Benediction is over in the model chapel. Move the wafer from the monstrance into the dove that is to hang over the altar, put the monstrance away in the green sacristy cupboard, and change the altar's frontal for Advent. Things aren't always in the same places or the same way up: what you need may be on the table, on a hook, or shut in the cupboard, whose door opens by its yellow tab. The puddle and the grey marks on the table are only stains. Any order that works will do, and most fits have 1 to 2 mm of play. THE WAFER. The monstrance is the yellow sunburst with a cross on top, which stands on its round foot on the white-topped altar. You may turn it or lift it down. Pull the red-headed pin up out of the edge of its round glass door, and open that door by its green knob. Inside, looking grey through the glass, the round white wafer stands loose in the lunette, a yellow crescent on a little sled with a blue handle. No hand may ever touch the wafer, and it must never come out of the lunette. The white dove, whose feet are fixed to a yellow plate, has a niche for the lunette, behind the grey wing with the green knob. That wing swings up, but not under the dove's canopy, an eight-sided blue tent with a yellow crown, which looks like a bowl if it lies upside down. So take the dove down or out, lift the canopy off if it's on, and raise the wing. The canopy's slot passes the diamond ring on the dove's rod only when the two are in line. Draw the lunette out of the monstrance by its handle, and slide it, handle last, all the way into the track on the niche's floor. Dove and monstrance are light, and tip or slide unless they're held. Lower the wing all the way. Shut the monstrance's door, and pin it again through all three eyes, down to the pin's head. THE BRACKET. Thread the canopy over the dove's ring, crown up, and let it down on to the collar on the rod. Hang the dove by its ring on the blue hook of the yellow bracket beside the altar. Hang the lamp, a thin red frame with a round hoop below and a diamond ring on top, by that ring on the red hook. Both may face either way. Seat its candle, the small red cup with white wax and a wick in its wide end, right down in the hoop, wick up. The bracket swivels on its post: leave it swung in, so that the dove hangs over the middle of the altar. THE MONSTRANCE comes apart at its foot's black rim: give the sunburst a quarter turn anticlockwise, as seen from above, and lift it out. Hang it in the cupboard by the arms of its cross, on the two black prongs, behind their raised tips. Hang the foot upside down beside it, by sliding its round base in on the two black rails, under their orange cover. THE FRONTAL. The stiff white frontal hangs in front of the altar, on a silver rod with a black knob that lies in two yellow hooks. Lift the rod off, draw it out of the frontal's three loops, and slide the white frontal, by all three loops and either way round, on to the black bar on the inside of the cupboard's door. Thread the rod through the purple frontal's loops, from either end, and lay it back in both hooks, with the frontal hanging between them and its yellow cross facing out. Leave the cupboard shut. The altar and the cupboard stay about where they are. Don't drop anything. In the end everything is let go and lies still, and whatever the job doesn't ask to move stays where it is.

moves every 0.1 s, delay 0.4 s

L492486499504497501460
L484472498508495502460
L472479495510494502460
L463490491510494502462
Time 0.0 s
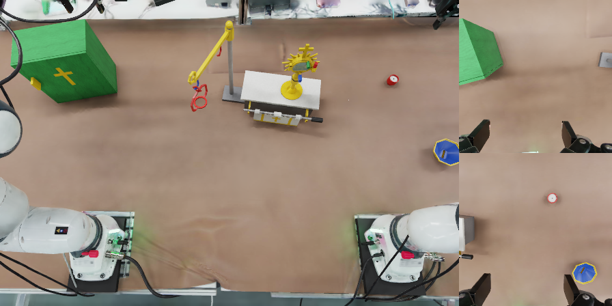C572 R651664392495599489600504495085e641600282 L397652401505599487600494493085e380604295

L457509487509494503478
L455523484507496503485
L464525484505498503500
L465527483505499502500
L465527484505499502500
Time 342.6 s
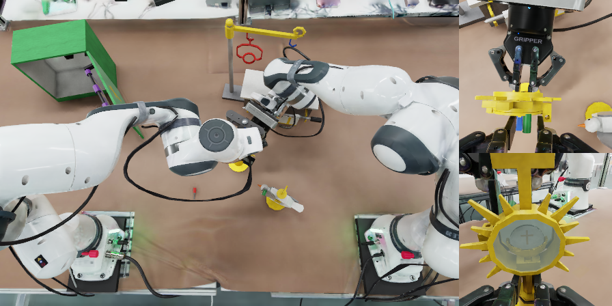C572 R502738326441537428423500563016e593628305 L502720320514597521584500446026e397598267

hold
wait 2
L499499500500500500474
L500499500500500500474
L500499500500500500474
L500499500500500499490
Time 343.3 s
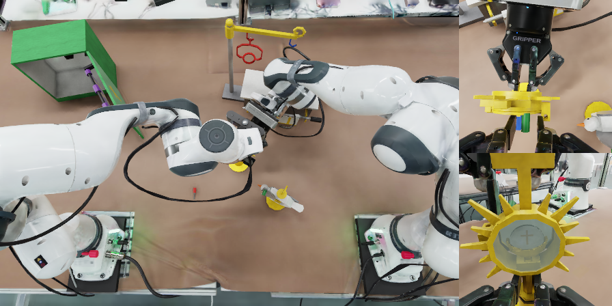C572 R502738326441537428423500563016e593628305 L502720319514597521584500446026e398598266

L500499499500500499490
L500499499500500499490
hold
hold
hold
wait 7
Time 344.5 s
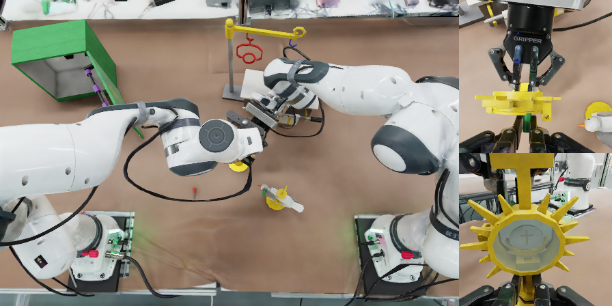C572 R502738326441537428423500563017e593628305 L502720319514597521584500446010e397598266

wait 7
L497499497500508500490
L494499495500516500490
L491499493500524500490
L490499492500527500490
L489499493500528500490
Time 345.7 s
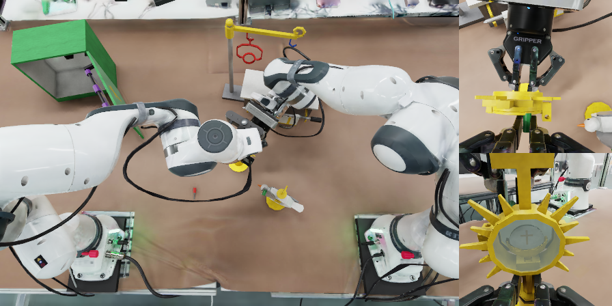C572 R502738326441537428423500563017e593628305 L502720319514597522584500446010e397598266

L488499493501528500490
L488499494501528500490
L487499495501529500490
L487499495501529500490
L487499496501529500490
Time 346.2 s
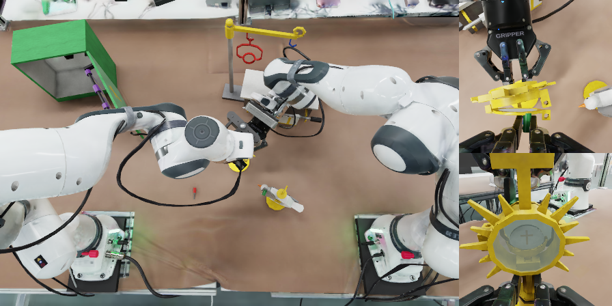C572 R502738326441537428423500563016e593628305 L499720317520597516566499425010e394597264

L487499497501528500490
L487499498501529500490
L487499499501529500490
L487499499501529501490
L487499500500529501490
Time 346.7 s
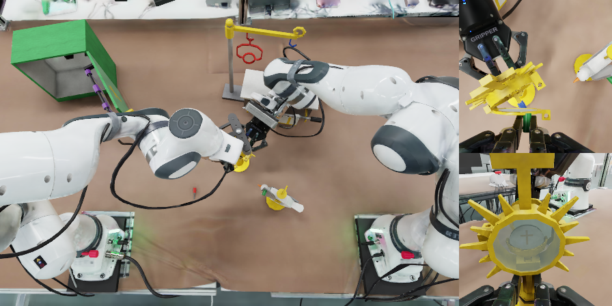C572 R502738326441537428423500563016e593628305 L495720316525597508536499407010e390596262

L487499501500529501490
L487499502499530501490
L487499502499530501490
L488499503499529502490
L489499504499529502490
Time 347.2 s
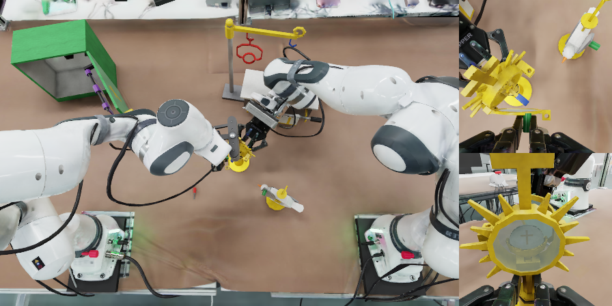C572 R502738326441537428423500563016e593628305 L490720316527596502506500400010e388596261

L489499504498529502490
L490499505497529502490
R501501502 L491499507497529503490
R502501504 L492499508497529503490
R502501504 L493499510497529503490
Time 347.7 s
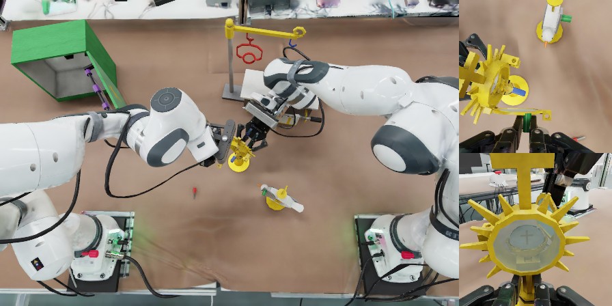C572 R502738325441537428423500563016e593628305 L486720318527596494468503405010e387596262

R502501505 L494499511497530503490
R502501505 L496499508497522503490
R502501505 L497499508498520503490
R502501505 L497499508498521503490
R502501505 L497499508498520503490
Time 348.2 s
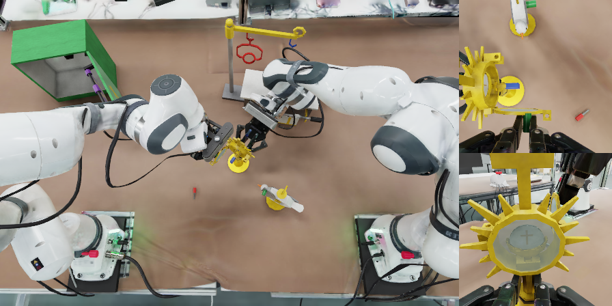C572 R501738325442537428422500563016e593628305 L482720321523596486438503422010e387596264

R502501505 L497499509498522503490
R502501505 L497499509498523504490
R502501505 L498499509498522504490
R502501505 L498499506498516504490
R502501505 L499499504498511504490
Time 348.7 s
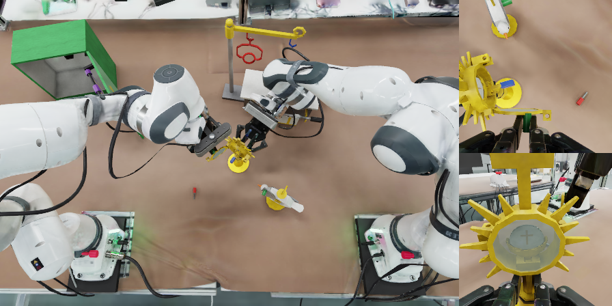C572 R501738325442537428422500563016e593628305 L481720323520596481423503436010e389597267

R502501505 L499499502498507504490
R502501505 L500499502499506504490
R502501505 L500499502499505504490
R502501505 L500499502498505504490
R502501505 L500499501498505504490
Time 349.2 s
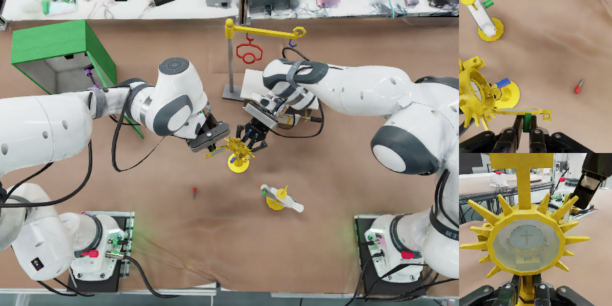C572 R501738325442537428422501563016e593628305 L480720325516596478413503451010e392597269

R502501505 L500499501498505504490
R502501505 L500499501498505504490
R502501505 L499499501498505504490
R502501505 L499499501498505504490
R502501505 L499500501498504503490
R502501505 L499500501499503503490
R502501505 L499500500499503503490
R502501505 L499500500499503503490
R502501505 L499500500499503503490
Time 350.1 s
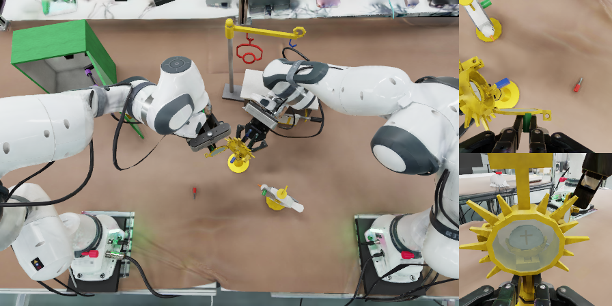C572 R501738325442537428422501563016e593628305 L480719326515596478412502453010e392597269

R502501505 L499500500499503503490
R502501505 L499500500499503503490
R502501505 L499500500499502502490
R502501505
R502501505
R502501505
R502501505
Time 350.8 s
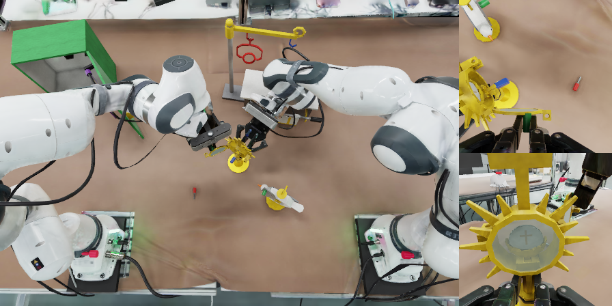C572 R501738325442537428422501563017e593628305 L480719326513597478411502454010e393598270

R502501505 L499500499499500500516
R502501505 L499500499499500500516
R502501505 L499500499499500500516
R502501505 L499501501500500500507
R502501505 L499503503
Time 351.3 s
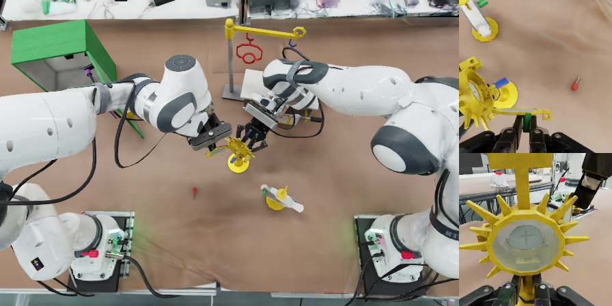C572 R501738325442537428422501563017e593628305 L480719326512597477411500455010e393598270

R502501505 L498503503
R502501505 L498503503
R502501505 L498503503
R502501505 L498503503
R502501505 L498503503
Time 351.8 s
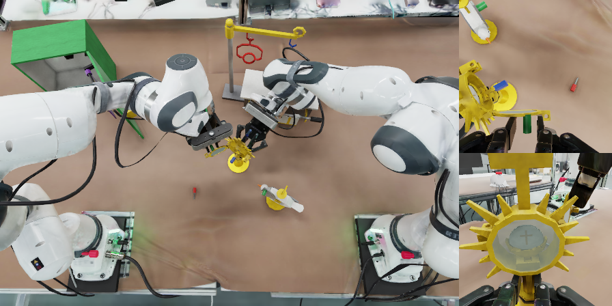C572 R501738325442537428422501563017e593628305 L480719325511596476410499456026e393598270

R502501505 L498503502
R502501505 L497495504
R502501505 L496487506
R502501505 L495478508
R502501505 L494471508
R502501505 L494476506
R502501505 L495484503
R502501504 L495492500
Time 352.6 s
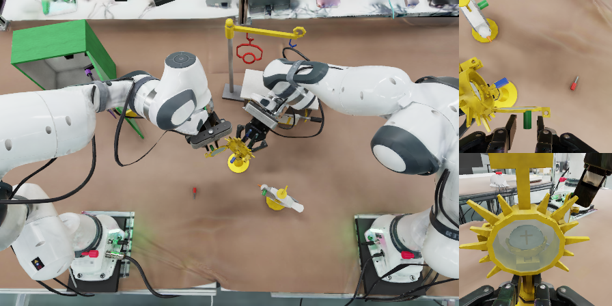C572 R501738325442537428422501563017e593628305 L480718326512596476411500455026e393598270

R502501504 L495497499
R502501504 L496498499
R502501504 L496498500
R502501504 L496498500
R502501504 L496498500
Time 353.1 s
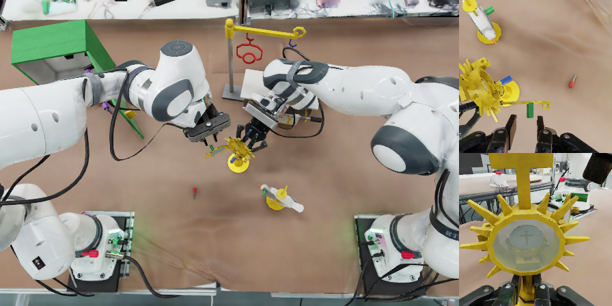C572 R501738325442537428422501563017e593628305 L479711328512596476410500455026e391597269

R502501504 L496498500
R502501504 L496498500
R502501504 L496498499
R502501504 L497498499
R502501504 L498499498
R502501504 L499499498
R502501504 L499500497
R502501504 L499500497
R502501504 L499500497
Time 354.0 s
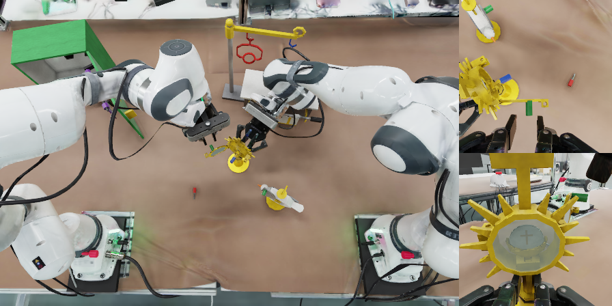C572 R502738325441537428422501563016e593628305 L479711329512596476410500456026e391597269

R502501504 L499500497
R502501504 L499500497
R502501504 L499500497
R502501504 L499500497
R502501504 L498500498
R502501504 L498501498
R502501504 L498501499
R502501504
R502501504
R502501504
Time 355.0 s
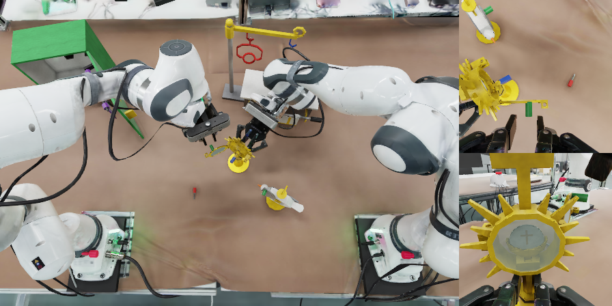C572 R502738325441537428422501563016e593628305 L479711328512596476410500456026e390597269

R501501504
R501501504
R501501504
R501501504
R501501504 L500490503
R501501504 L499481505
R501501504 L499466505
R501501504 L499455504
R501501504 L501447503
R501501504 L503445503
R501501504 L504461503
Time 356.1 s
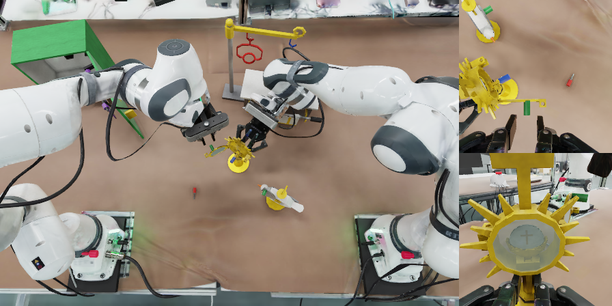C572 R502738325441537428422501563016e593628305 L477709329512597477411500455026e389597268

R501501504 L504478504
R501501504 L504492504
R501501504 L504499504
R501501504 L505500504
R501501504 L505500504
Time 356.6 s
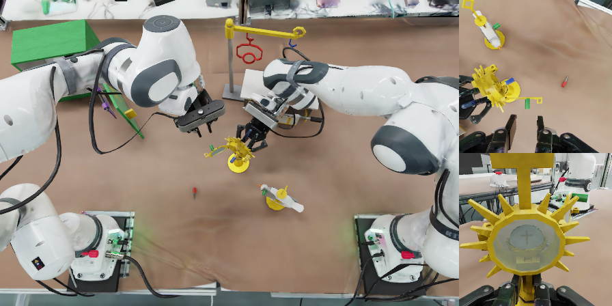C572 R502738325441537428422501563016e593628305 L477692329513597477411501455026e383596264

R501501504 L505500504
R501501504 L505500504
R501501504 L505500504
R501501504 L505500504
R501501504 L505501504
R501501504 L504501504
R501501504 L503501503
R501501504 L502501502
R501501504 L502500502
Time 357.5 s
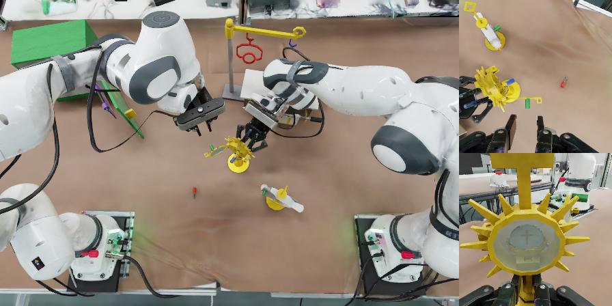C572 R502738325441537428422501563016e593628305 L477691329512597477411500455026e383596264

R501501504 L502500501
R501501504 L502500501
R501501504 L502501501
R501501504 L502501501
R501501504 L502501501
R501501504 L502501501
R501501504 L502501501
R501501504 L501500501
R501501504 L501500501
R501501504
R501501504
R501501504
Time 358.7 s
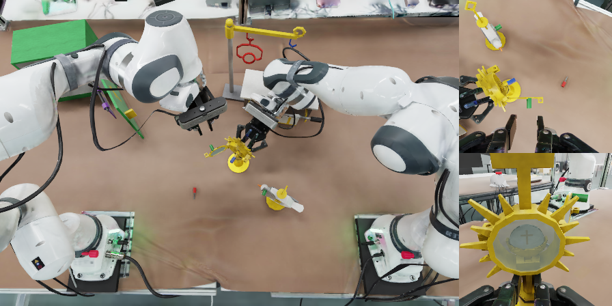C572 R502738325441537428422501563016e593628305 L477691329512597477411500455026e384596265

R501501504 Le500500500
R501501504 L500500501500499500500e500500500
R501501504 L499501501501498501500e500500499
R501501504 L498502502502496502500e499500499
R501501504 L497503502503494503500e499500498
R501501504 L496504502503493504500e498500497
R501501504 L496505502504491504500e498499496
R501501504 L496506502505490505500e497499495
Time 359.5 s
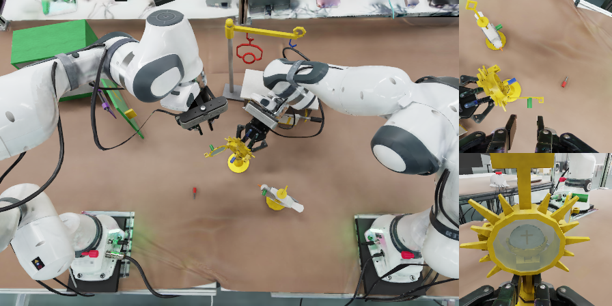C572 R502738325441537428422501563016e593628305 L477691330511597477411499454026e385596265

R501501504 L496508503507489505500e496499494
R501501504 L495509503508487505500e495499493
R501501504 L495509504509486504500e494499492
R501501504 L494510503509485504500e493499491
R501501504 L493510503510484504500e491498490
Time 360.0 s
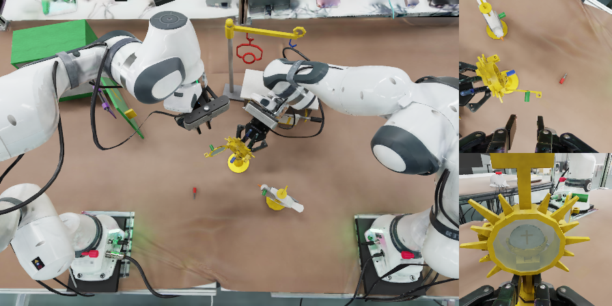C572 R502738325441537428422501563016e593628305 L476692331507598481416495446026e385596265

R501501504 L492509503511484503500e490498489
R501501504 L492508503512483502500e488498487
R501501504 L492507501513482502500e487498486
R501501504 L491505500514482501500e485498484
R501501504 L491504500515481500500e484498483
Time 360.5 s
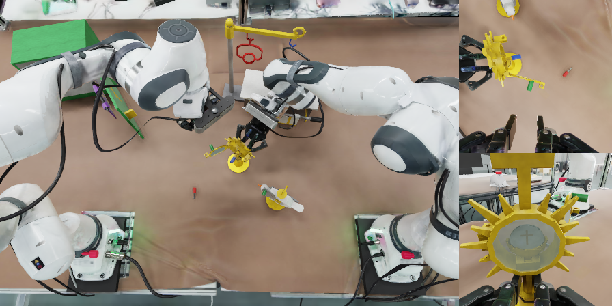C572 R502738325441537428422501563016e593628305 L474694334501600491428494430026e385596264

R501501504 L492503499515481498500e483498482
R501501504 L492502499516481497500e483498482
R501501504 L493501499516481496500e483498482
R501501504 L493501499517481495500e483498482
R501501504 L495500498517481494500e483498482
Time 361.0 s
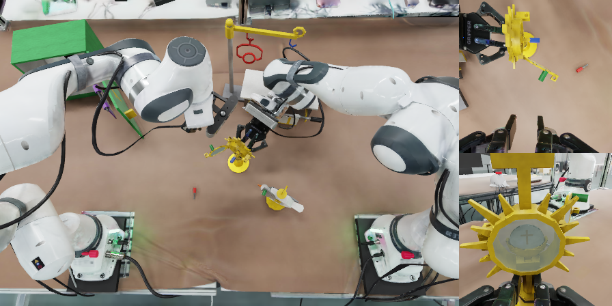C572 R502738325441537428422501563016e593628305 L473697337495600506447502415026e385596263

R501501504 L496500497517482492500e483499481
R501501504 L498499496517482491500e483499481
R501501504 L499499495516483489500e483499481
R501501504 L499498494516483488500e483499480
R501501504 L500498493516484487500e482499480
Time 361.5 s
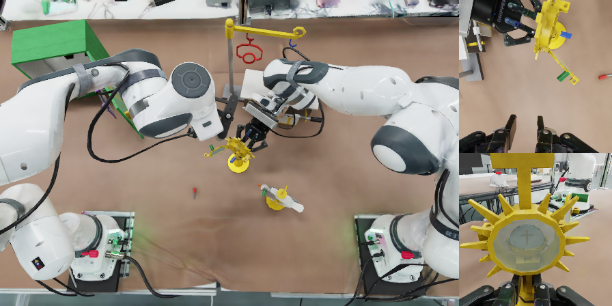C572 R502738325441537428422501563016e593628305 L473697340493597524471521407026e383595260

R501501504 L500498491516485485500e482500480
R501501504 L501498489515486484500e482500480
R501501504 L502499486514487483500e482500479
R501501504 L502499484513487482500e482500479
R501501504 L503499483512488481500e482501479
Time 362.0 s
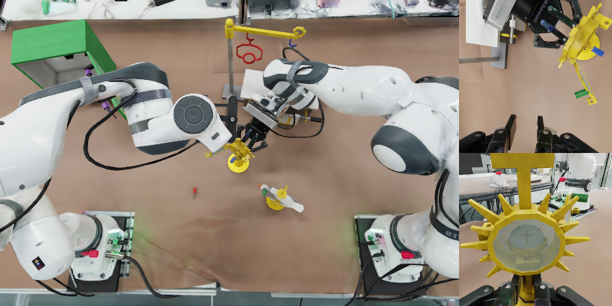C572 R502738325441537428422501563016e593628305 L475696340495591542498542409026e381595257

R501501504 L503499481511489481500e483501479
R501501504 L503500480510491480500e482501479
R501501504 L503501478509492480500e482501479
R501501504 L502502476507493479500e482502479
R501501504 L501503474506493479500e482502479
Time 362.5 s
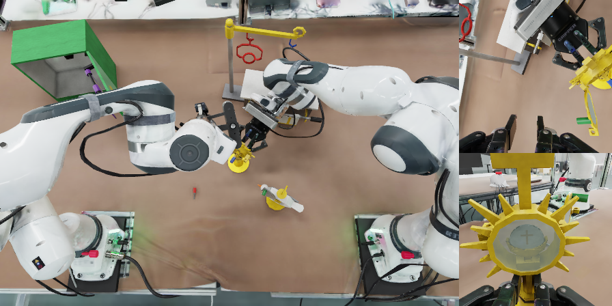C572 R502738325441537428422501563016e593628305 L480696338502582557524555420026e379595254

R501501504 L500504473505494479500e482502478
R501501504 L499505472503495480500e483503478
R501501504 L498506471502496480500e483503479
R501501504 L497507471501496481500e483503479
R501501504 L496508470500497481500e483503479
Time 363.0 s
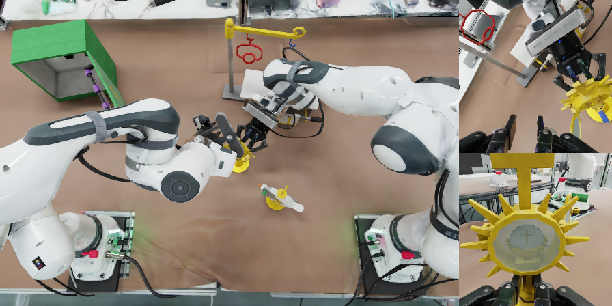C572 R502738325441537428422501563016e593628305 L484696333512574566546555430026e377595251

R501501504 L495509469499497482500e483503479
R501501504 L493510469498498483500e483504479
R501501504 L491511470497498484500e483504479
R501501504 L490511470497499485500e483504479
R501501504 L488512471496499485500e483504480
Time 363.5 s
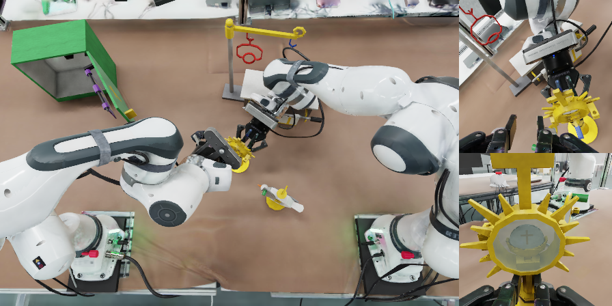C572 R502738325441537428422501563016e593628305 L488697324524567570565542437026e375595247

R501501504 L487512471496499486500e484504480
R501501504 L486513472495499487500e484504480
R501501504 L485513473495499489500e484504480
R501501504 L485513474495500490500e485505481
R501501504 L484512475495500491500e485505481
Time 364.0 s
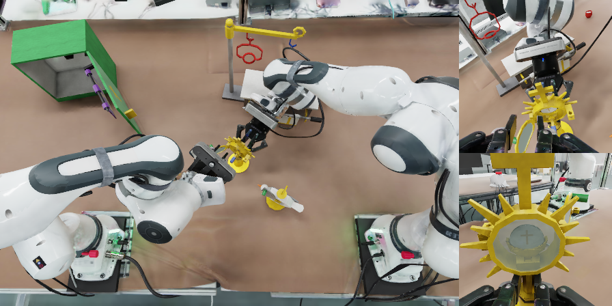C572 R502738325441537428422501563016e593628305 L490701316534563570575526439026e374596245

R501501504 L484512477495500492500e485505481
R501501504 L483511479495500493500e485505482
R501501504 L483511481495500493500e485505482
R501501504 L482510482496500494500e486505483
R501501504 L482510484496500495500e486505483
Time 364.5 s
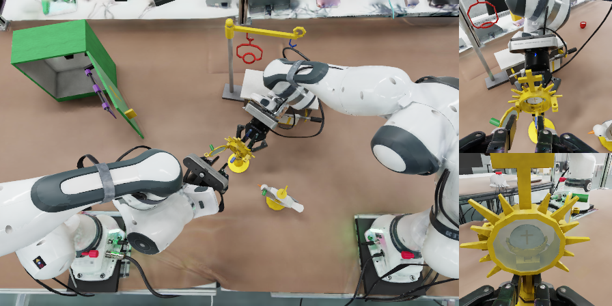C572 R502738325441537428422501563016e593628305 L489705308541562567579512440026e373596243

R501501504 L483509485497501496500e486505483
R501501504 L484507487497501497500e487504484
R501501504 L484506489e487504485
R501501504 L484505491e487504485
R501501504 L485504492
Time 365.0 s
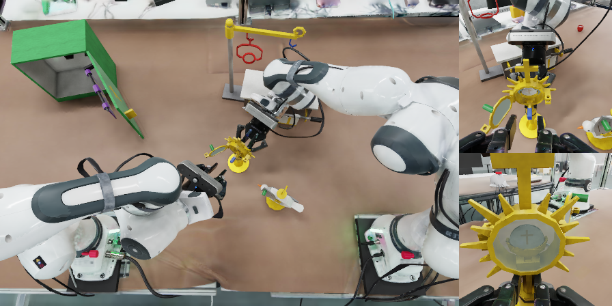C572 R502738325441537428422501563016e593628305 L488707304544561565581504442026e372596242

R501501504 L485504492
R501501504 L485504492
R501501504 L485504492
R501501504 L485504492
R501501504 L486503494
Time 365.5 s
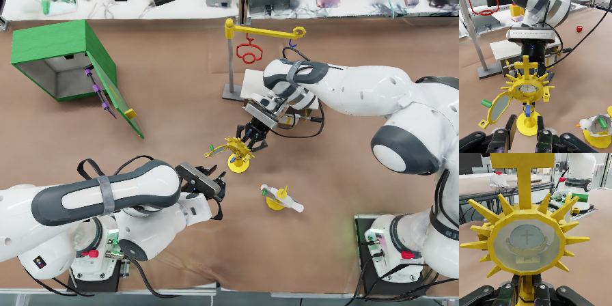C572 R502738325441537428422501563016e593628305 L488708303545561565581501442026e372597241

R501501504 L489501495
R501501504 L491501495
R501501504 L491501496
R501501504 L491501496
R501501504 L491501496
R501501504 L491501496
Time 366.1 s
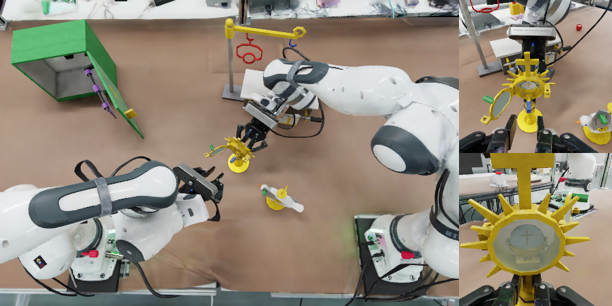C572 R502738325441537428422501563016e593628305 L486709302546562564581501441026e370597240

R501501504 L491501496
R501501504 L491502496
R501501504 L492501497
R501501504 L494500498
R501501504 L497499498
R501501504 L498500498
R501501504 L499500498
R501501504 L499501498
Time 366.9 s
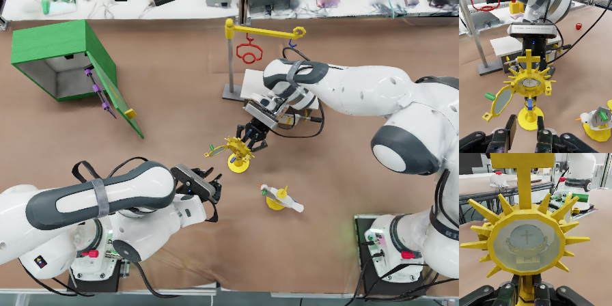C572 R502738325441537428422501563016e593628305 L485709301546562563581500441026e369597239

R501501504 L499501498
R501501504 L499501498
R501501504 L499500499
R501501504 L498500499
R501501504
R501501504
R501501504
R501501504
R501501504
R501501504
R501501504
R501501504
R501501504
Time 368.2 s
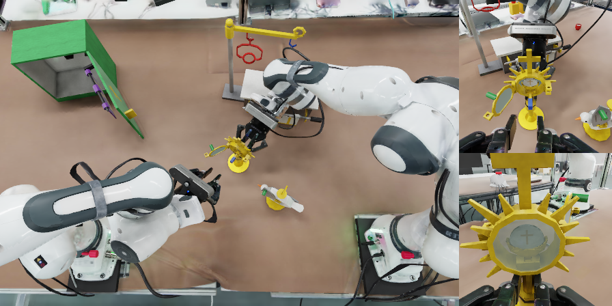C572 R502738325441537428422501563016e593628305 L484709301546562563581500441026e369598238

R501501504
R501501504 L504507504
R501501504 L506514508
R501501504 L510520512500500501500
R501501504 L514526513
R501501504 L518528514498499502500
